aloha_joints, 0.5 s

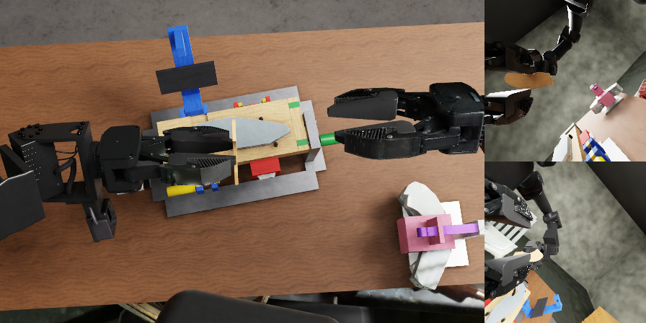R joints 102 -93 -97 -119 -110 29 52, 340 -123 587, 1 100 -2, 70 -2 -71, 48. L joints 115 109 94 -121 -77 -13 37, 331 11 502, 0 -100 0, 71 0 -71, 28. Camera 163 0 1266, 20 -1 -98, -6 -100 0
[2.014, 1.909, 1.635, -2.111, -1.347, -0.234, 0.650, 0.34, 1.784, -1.625, -1.695, -2.077, -1.919, 0.503, 0.902, 0.58]

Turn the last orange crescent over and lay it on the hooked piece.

[2.014, 1.909, 1.635, -2.111, -1.347, -0.233, 0.650, 0.25, 1.949, -1.807, -1.480, -2.132, -1.803, 0.197, 0.758, 0.59]
